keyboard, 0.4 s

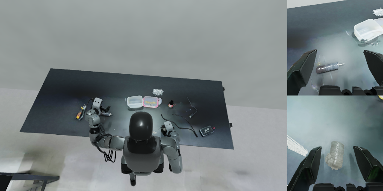R 184 1155 362, -26 73 63, 93 1 37, 55. L -266 1007 482, 32 60 73, 93 -4 -38, 82. Camera 1197, 1 87 49, 100 -2 0

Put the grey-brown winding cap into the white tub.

R> a1 f17 w1 x42
